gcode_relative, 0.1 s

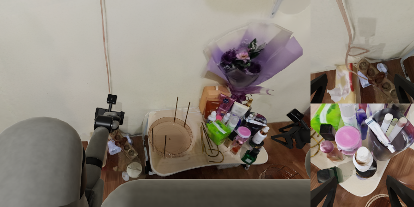R 444 -487 187, 54 39 -74, 58 -81 0, 67. L 588 297 151, 74 16 -65, -1 -97 -25, 89. Base. Camera 64 59 777, 70 1 -72, 0 -100 0

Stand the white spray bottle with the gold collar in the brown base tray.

T1 G91 G1 X1.3 Y0.9 Z-5.4 A0.2 B0.3 C-0.1 S66.4
